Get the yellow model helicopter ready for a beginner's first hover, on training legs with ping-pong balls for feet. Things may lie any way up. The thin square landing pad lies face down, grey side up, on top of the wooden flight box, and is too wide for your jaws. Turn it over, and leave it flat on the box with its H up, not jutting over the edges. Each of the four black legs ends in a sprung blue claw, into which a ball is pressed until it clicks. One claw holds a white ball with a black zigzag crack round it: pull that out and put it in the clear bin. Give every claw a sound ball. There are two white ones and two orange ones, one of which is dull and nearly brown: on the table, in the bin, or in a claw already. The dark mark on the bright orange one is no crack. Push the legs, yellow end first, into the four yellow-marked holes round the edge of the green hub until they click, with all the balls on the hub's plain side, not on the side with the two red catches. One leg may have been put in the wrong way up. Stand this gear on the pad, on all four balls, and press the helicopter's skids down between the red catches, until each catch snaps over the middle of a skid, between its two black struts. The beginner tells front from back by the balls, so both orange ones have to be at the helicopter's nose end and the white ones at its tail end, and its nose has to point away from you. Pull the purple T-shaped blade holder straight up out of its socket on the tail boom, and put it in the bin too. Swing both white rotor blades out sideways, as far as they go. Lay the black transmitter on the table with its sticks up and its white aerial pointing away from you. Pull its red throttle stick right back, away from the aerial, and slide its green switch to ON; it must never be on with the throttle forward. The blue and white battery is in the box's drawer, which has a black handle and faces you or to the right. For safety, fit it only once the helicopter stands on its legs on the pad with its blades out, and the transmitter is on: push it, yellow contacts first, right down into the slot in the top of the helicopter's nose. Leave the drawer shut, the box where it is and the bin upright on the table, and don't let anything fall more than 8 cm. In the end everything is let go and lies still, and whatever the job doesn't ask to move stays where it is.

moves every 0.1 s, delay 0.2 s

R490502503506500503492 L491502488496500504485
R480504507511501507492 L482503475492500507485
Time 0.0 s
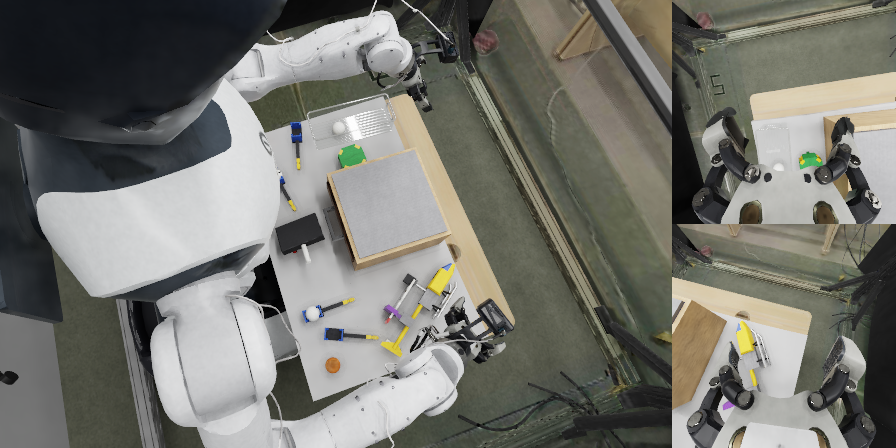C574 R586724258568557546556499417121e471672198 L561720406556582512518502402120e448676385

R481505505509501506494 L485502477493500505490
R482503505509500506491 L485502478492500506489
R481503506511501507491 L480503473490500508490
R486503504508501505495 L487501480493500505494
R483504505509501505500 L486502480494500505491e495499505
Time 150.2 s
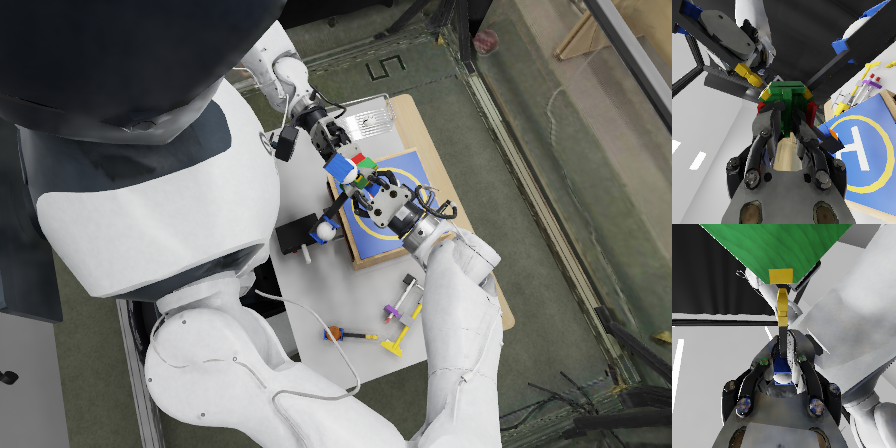C574 R505650319426501567438536431010e530613211 L511677328555494417473593475010e431634427

R500504502499499498491
R501505502
R502505502
R502505502
R501505502
R501506502
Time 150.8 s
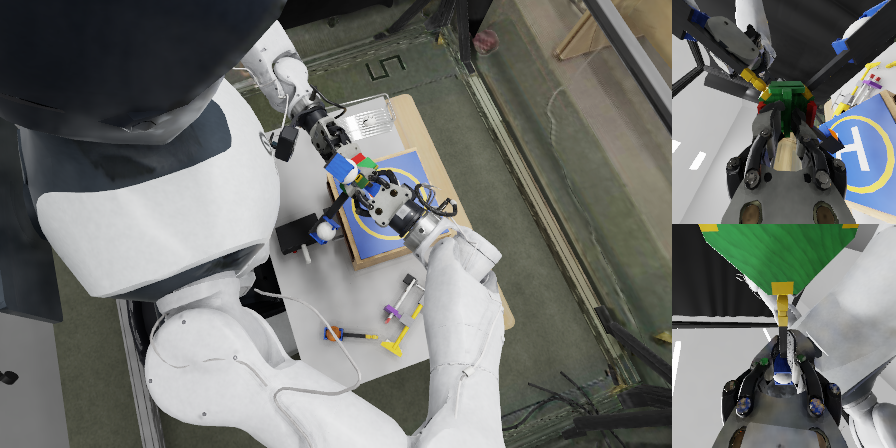C574 R505652320425503567439537430010e531614213 L511677328555494417473593475010e431634427

R502507502
R502506501
R501507501
R502506502
R501506501
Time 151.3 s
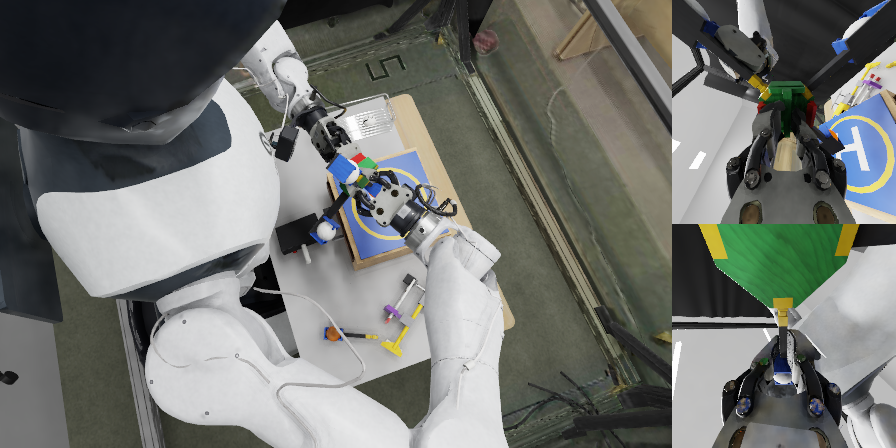C574 R506655321425503567439537430010e532615214 L511677328555494417473593475010e431634427

R501506501
R502507502
R501506502
R501506501
R502508502
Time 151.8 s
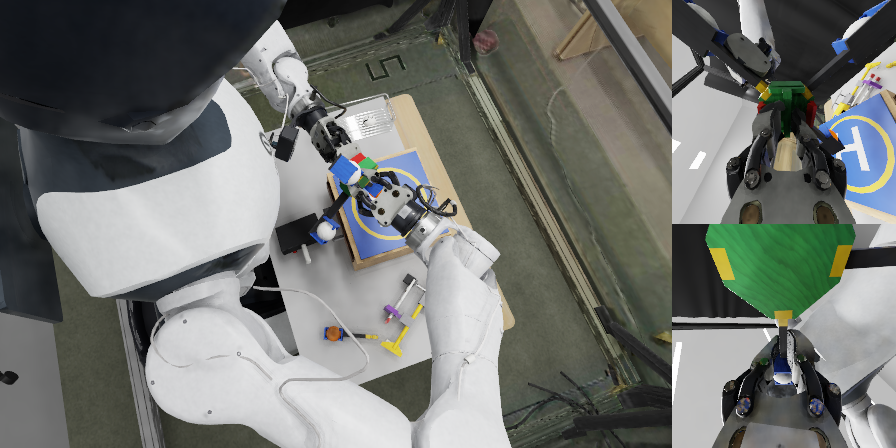C574 R507657321425502567439537430010e533616216 L511677328555494417473593475010e431634427

R502508502
R500500500500500500491 L499498498
R500500500 L498497497
L499497497
L499497498
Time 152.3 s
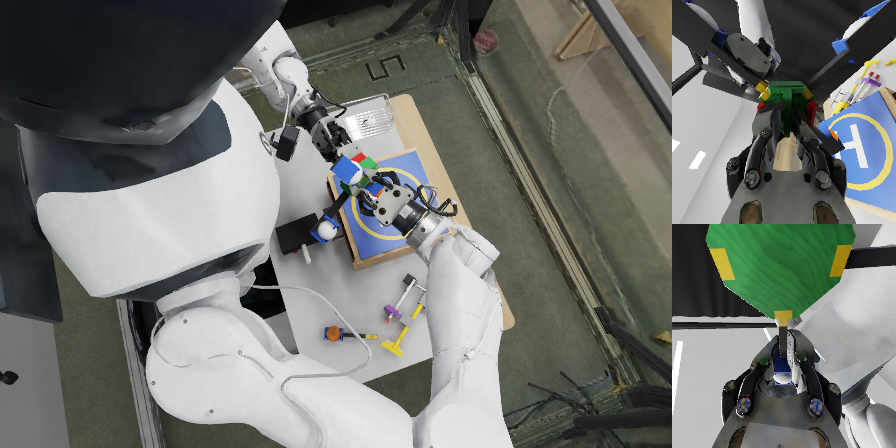C574 R507658322425501566439537430010e533617217 L511678329556494417472593475010e431634427

L499497498
R500502500500499499491 L499497498
L499497498
R501505501 L499498498
R501507502 L499498498
R502510503 L499498498
R502509502 L499499499
R502508502
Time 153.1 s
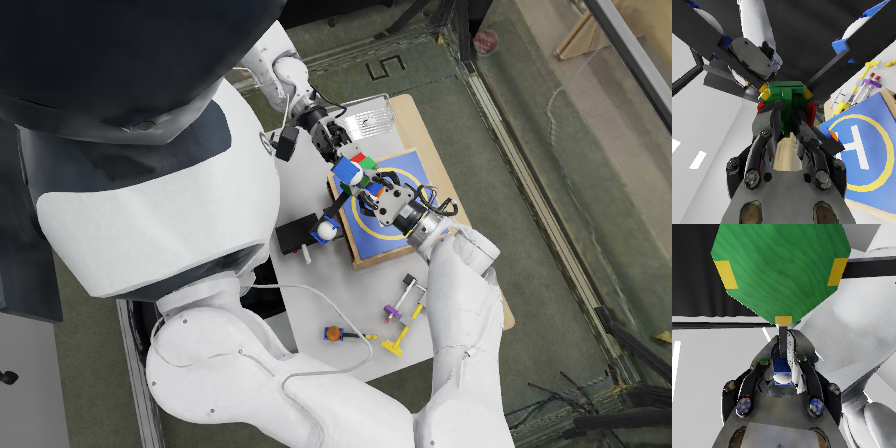C574 R508660322425502566440537430010e534617218 L511677328555494417473593475010e431634427

R502509503
R501508502 L499499498
R501506501 L499497497
R500505501 L498496497
R500505500 L498496497
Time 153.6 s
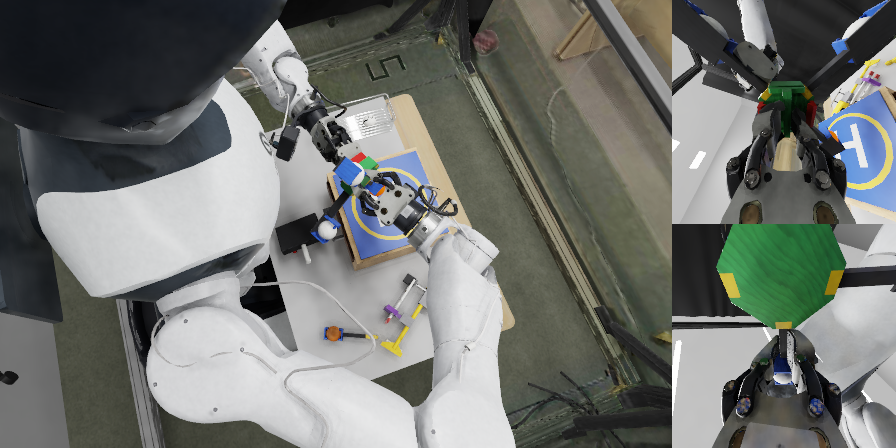C574 R508661323424501566439537430010e534619220 L511678329556495417472593475010e431634427

R500505500 L498496497
R500505501 L498496497
R500505501 L498496497
R500505500 L498496497
R500505500499499499523 L498496497
R500505501499499499523 L498496497
R500505501499500499518 L499496497
R499506499 L501496499
R499506499 L501496499
R499506499 L501496499
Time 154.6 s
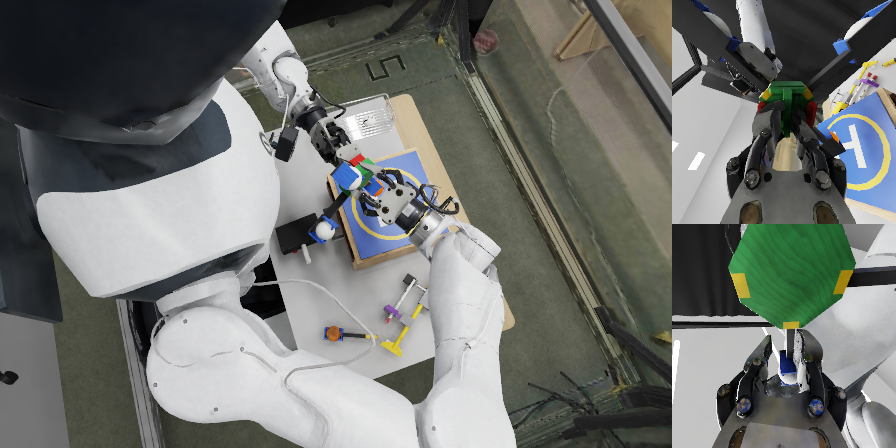C574 R509661323424501565440538430031e534619220 L510678328555495417472593476010e431634427

R499506499 L501496499
R510506489 L501496499
R521506479 L501496499
R524505481
R524502482499501499500 L501505503
R525503477499500498500e495506489 L501505503
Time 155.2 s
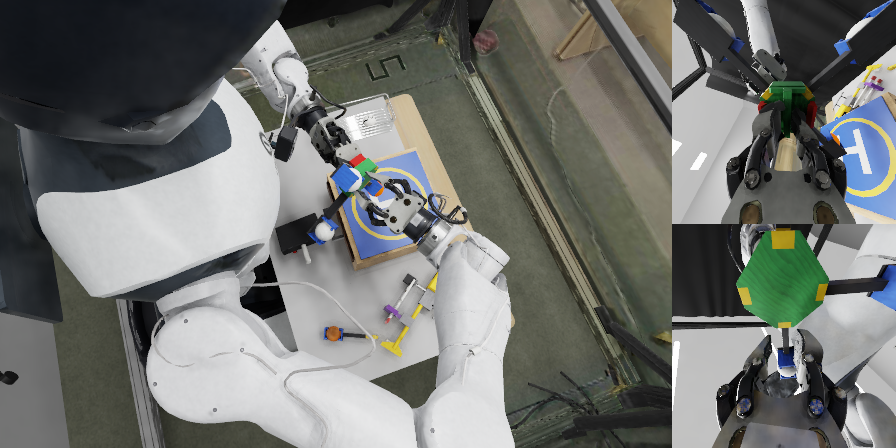C574 R514662317424502565440537429031e534619218 L510676327554492416473593474010e432634427

R523504480e495507488 L501504503
R512514482497501495500 L500503502
R502526480494499491500 L500502501
R500528479493498491500
R499527480493498491500
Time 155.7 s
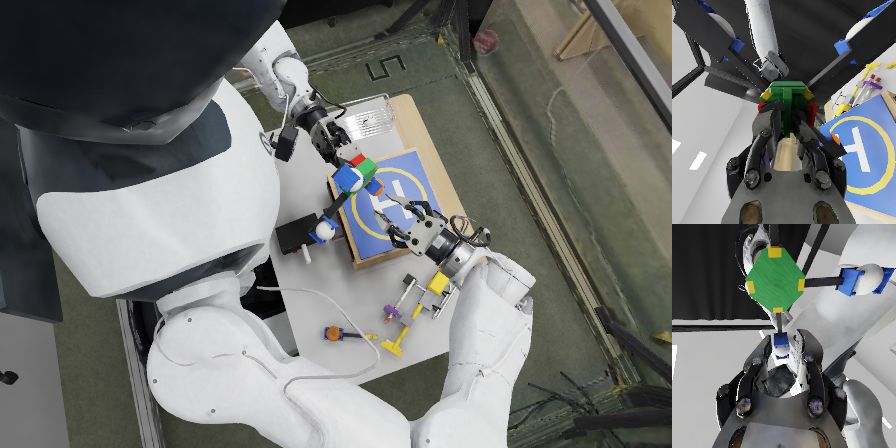C574 R521669307423511563445538426031e532620214 L511677328555493417473593474010e431634427

R499528480493498490500
R498528480493498490500e493503487
R498528480493498491500e493504487
R497528480494498491500
R497528480493498491500
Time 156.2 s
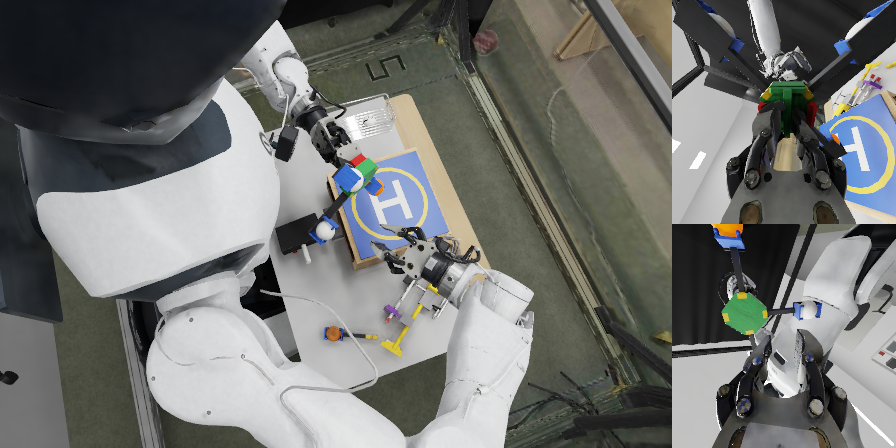C574 R521684296425533557455537419031e530619210 L511677328555493417473593475010e431634427

R497527480493498491500
R497528479493498490500
R497528480493498490500
R497527480493498491500
R497528480493498491500
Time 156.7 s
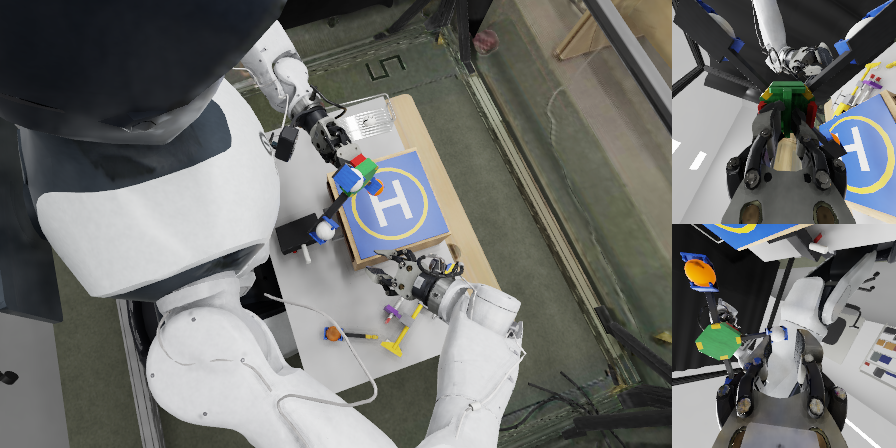C574 R519700286430553548465533412031e527620205 L511677328555493417473593475010e431634427

R497528480494498491500e492506489
R497527480494498491500e492507489
R496528480493498491500
R496528480493497491500
R495528480493498491500
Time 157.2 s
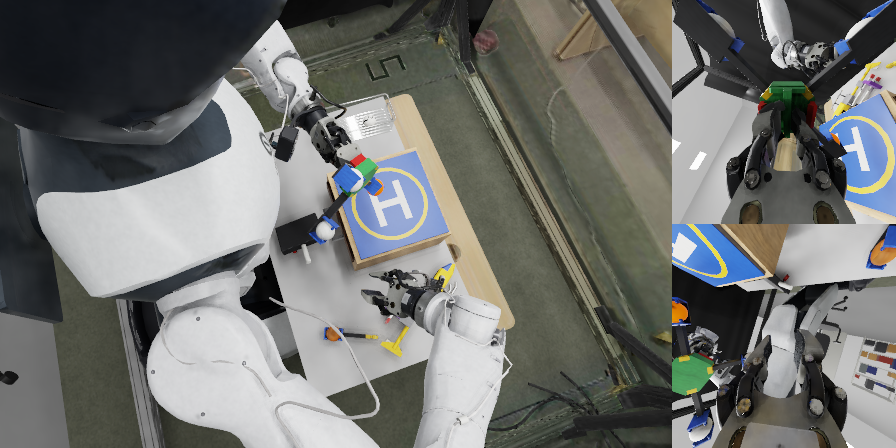C574 R519715276440571537474527407031e524621201 L511677328555493417473593475010e431634427

R495529479493498491500
R495528479493498491500
R495528479493498491500
R495529479493497491500
R494528480493497492500
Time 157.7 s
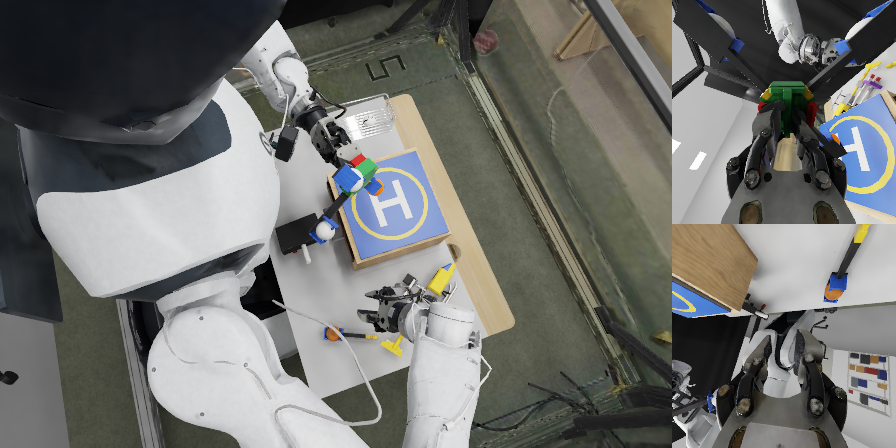C574 R518730265453585525482518403031e522623199 L511677328555493417473593475010e431634427

R494528480493498492500e494511495
R494528479493498491500e494512495
R494526482494498492500
R495516489496499496500
R495513490497499497500
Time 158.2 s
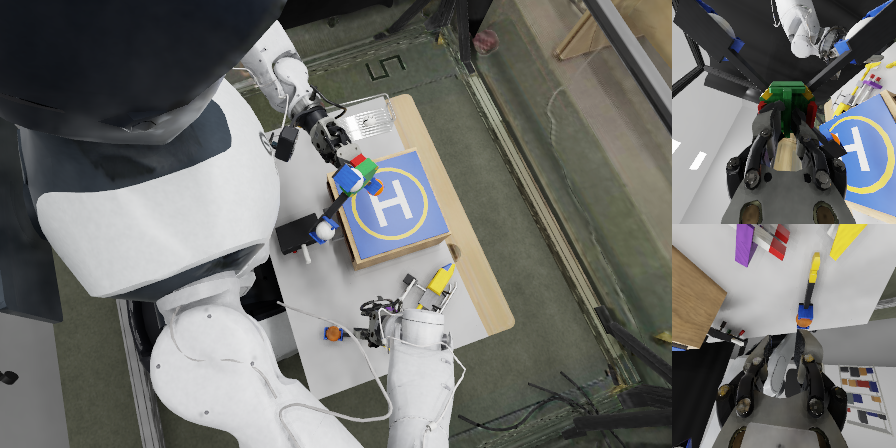C574 R517745254468594511489508401031e520627197 L511677328555493417473593475010e431634427

R497514490497499495500
R496513491497499496500
R496511492497499497500
R497509494498499498500
R497507495498499498500
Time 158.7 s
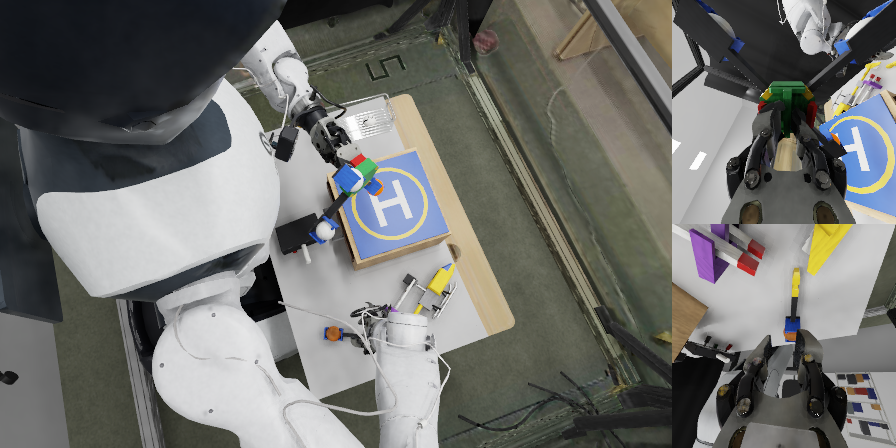C574 R517751250475597506491504400031e520629197 L511677328555493417473593475010e431634427

R499507495
R498506496499499498500
R499506495498499498500
R498505496
R498503498
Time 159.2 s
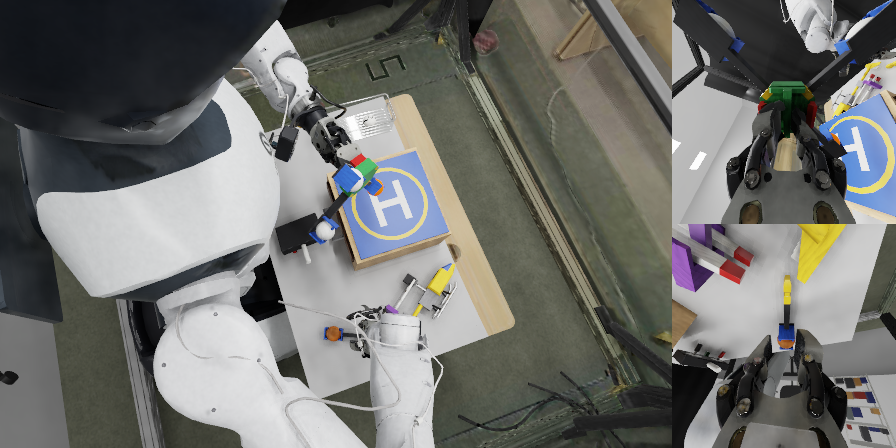C574 R516754248478598503492501400031e520631198 L511677328555493417473593475010e431634427

R499502499
hold
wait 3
R497510500
R494518500500500499500
R494514500
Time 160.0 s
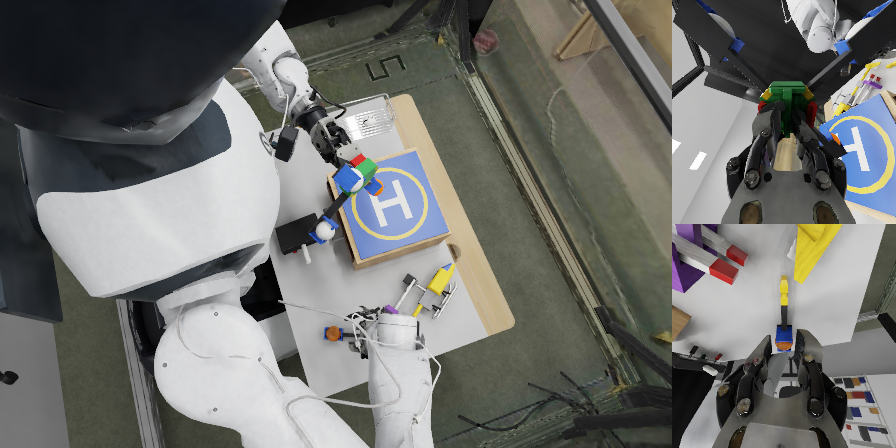C574 R516757247478598503493501400031e521632199 L511677328555493417473593475010e431634427

R495511500
R498512501
R497512500
R498506500
R499505501
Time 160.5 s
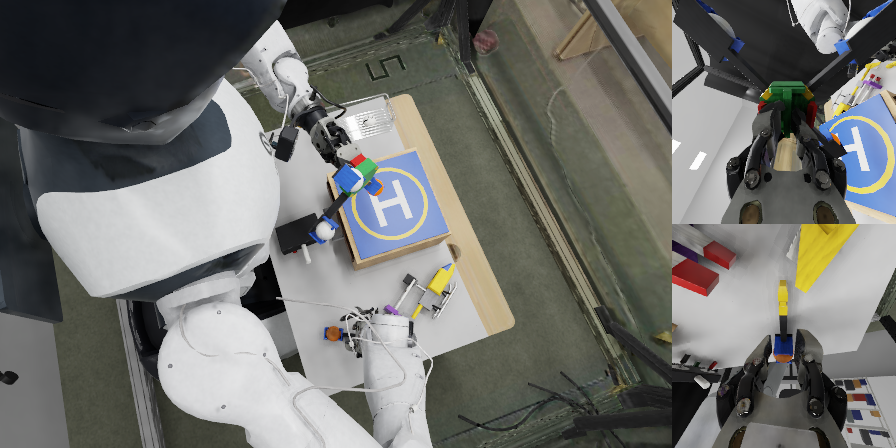C574 R513764247479598502493501400031e522636202 L511677328555493417473593475010e431634427

R499506501
R498507501
R498507500
R499507501
R499505501
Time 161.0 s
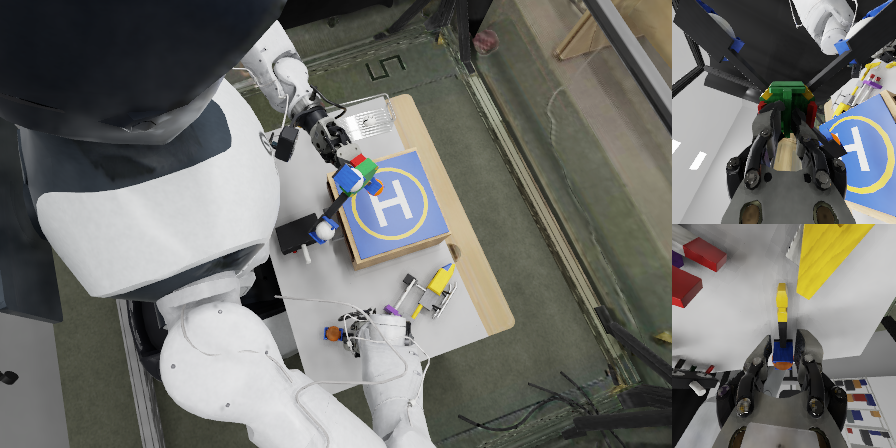C574 R512767247479598502493501400031e522638203 L511677328555493417473593475010e431634427

R500502501500501500469
R501500500500501500469
R501500500500500500482
R501500500500500500491
R501500500500500500491
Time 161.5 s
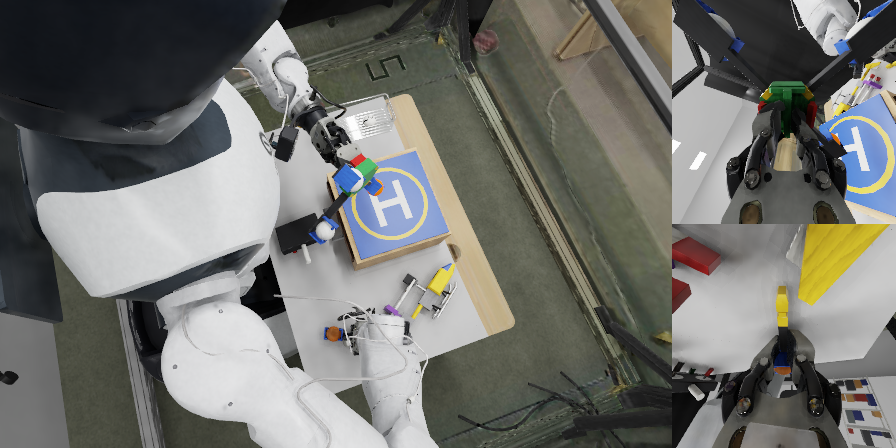C574 R512768247479598502492500400009e522638203 L511677328555493417473593475010e432634427

R500500500500500500491
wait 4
R500485501 L503497501504501495491
R500470501 L507494501507503490491
R501469502 L509492503507503490491
R501469505503502502491 L509492502507503490491
R501466508504503505491 L508492501507503489491
R504465509504503505491 L509491501507503489491
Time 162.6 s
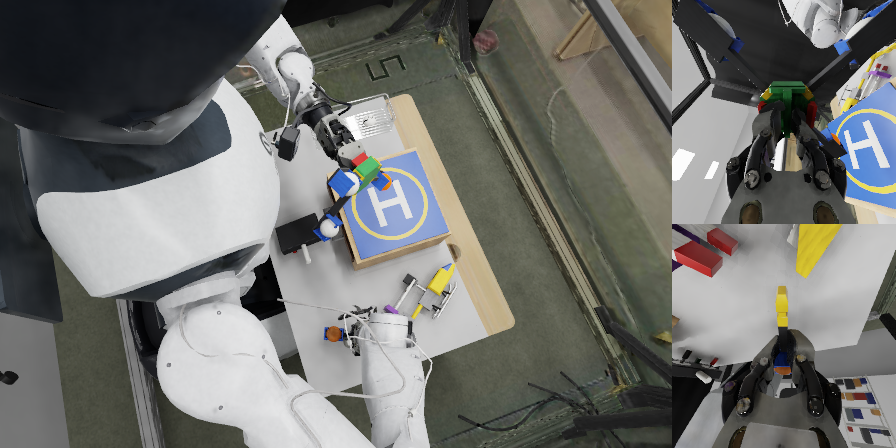C574 R512756248477597503492501400009e520633198 L512675328550495414484598486010e433633427

R504466512505504505491 L509491501506503490491
R503466513506505506491 L510491501507503490491
R504465515506505507491 L509491501507503489491
R504477510504503504491 L506493500504502493491
R504477510504503503491 L506494500504502493491
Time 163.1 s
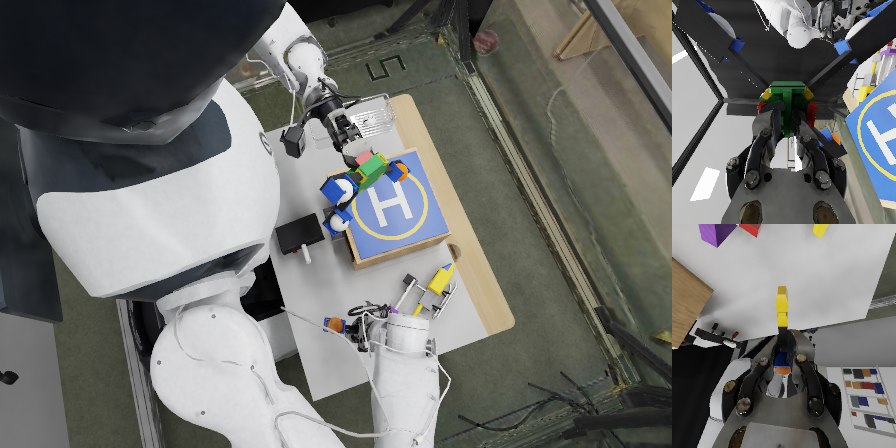C574 R513739254466593513484508402009e516625192 L516672329545498411502600499010e435631428

R501471512505504506491 L507493500506503491491
R505466516506505507491 L510490501507503490491
R504478511504503504491 L507493501504502493491
R504478511504503504491 L506493501504502493491
R501470513505505507491 L506493500506503491491
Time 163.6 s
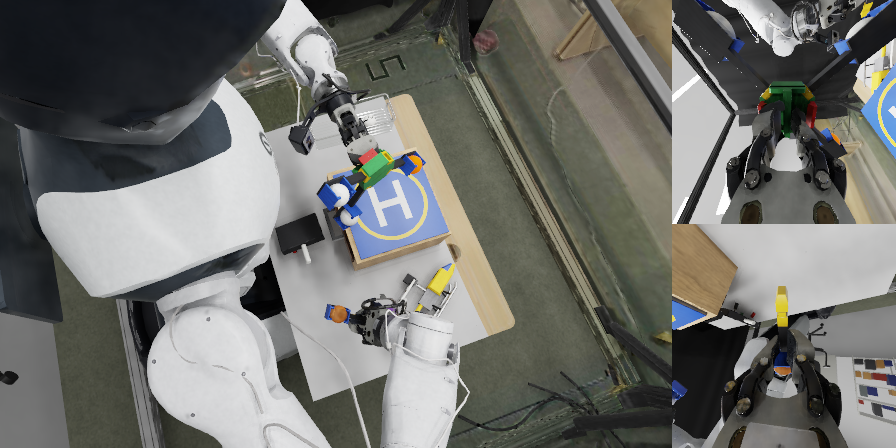C574 R515726260459589522477514404009e513622189 L519670329541501409514599508010e437630428

R505466516506505506491 L509491500507503489491
R504478511504503504491 L506493500504502493491
R503478511504503504491 L507493501504502493491
R502472514505504506491 L507493501506503491491
R505467517506505507491 L509490501506503490491
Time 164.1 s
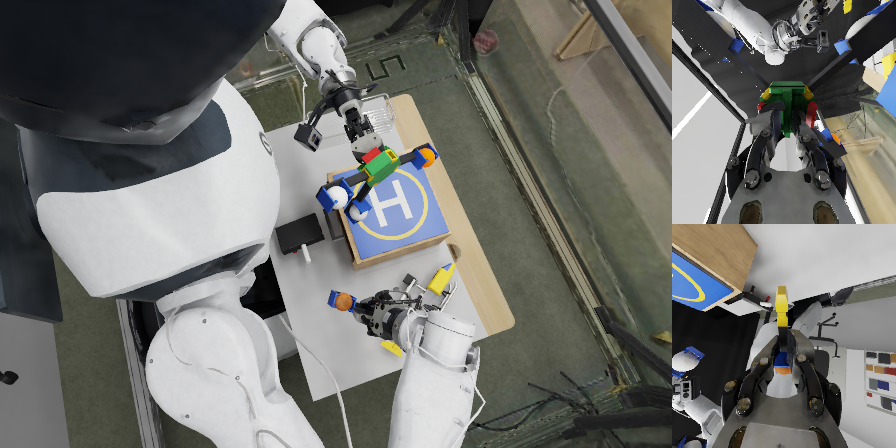C574 R515713266452582532469518407009e512620188 L521668330537505407528595517010e438629428

R504479510503503504491 L506492500504502493491
R505479510503503504491 L506493500504502493491
R503471515505505507491 L507493500506503491491
R505467518506505506491 L509490501506503489491
R503479511504503504491e503490502 L506492500504502493491
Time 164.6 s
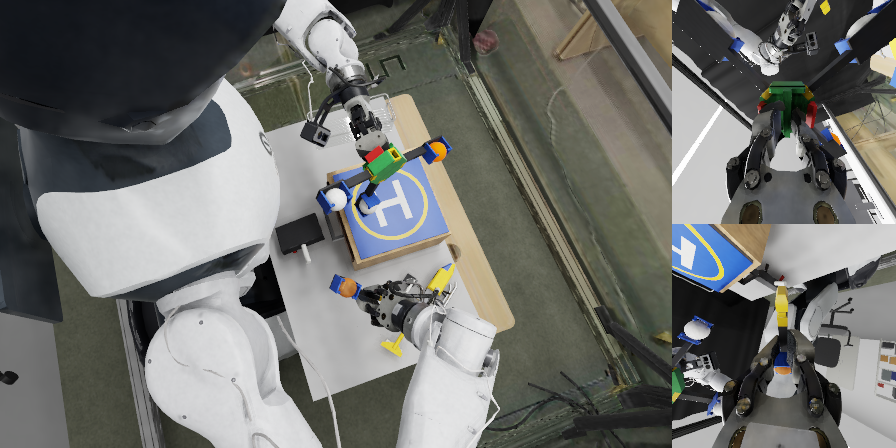C574 R516698274445572543459522412009e512617188 L524666330534510406544586525010e440627428

R504479511504503504491e504489503 L506493500504502493491
R504473514504504506491 L507493500506503491491
R505468518506505507491 L509490501507503490491
R503480511504503504491 L506492500504502493491
R503480511504503504491 L506493500504502493491e502502499
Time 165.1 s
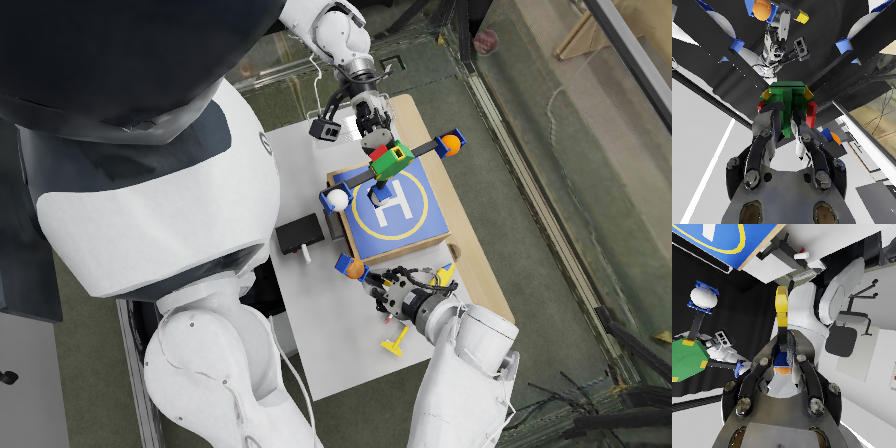C574 R518685280442562552451524416009e513614189 L526664331531515406556577531010e442626427

R503472516505504507491e505490505 L507493500506503491491
R505468519506504508491e506488506 L509491501506503490491
R503481511503503504491 L505493500504502493491
R503481512504503504491 L503495500501500497491
R503472517506504507491e504490505 L501497499
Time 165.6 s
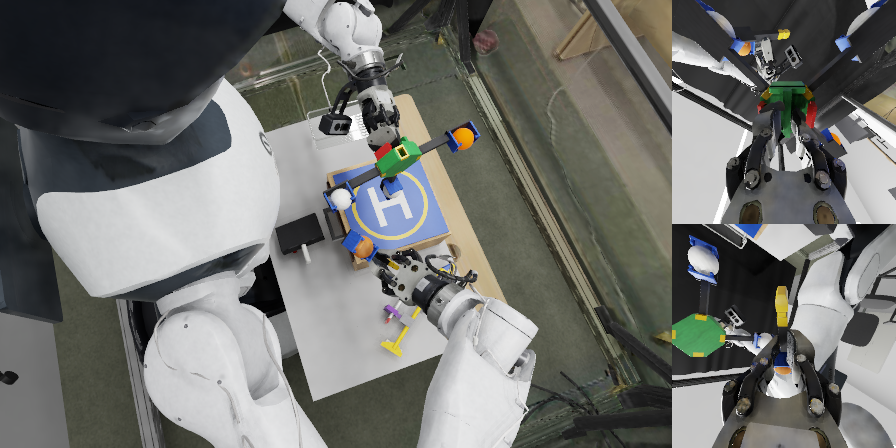C574 R520674287440552560443525422009e515611191 L529661331530520407566566535010e443626427

R504469520506505508491e506487507 L501497499
R503482511503503505491 L500498500
R503482512504503505491 L500498500
R504474518506505508491 L500498500
R504471520506505508491e506487508
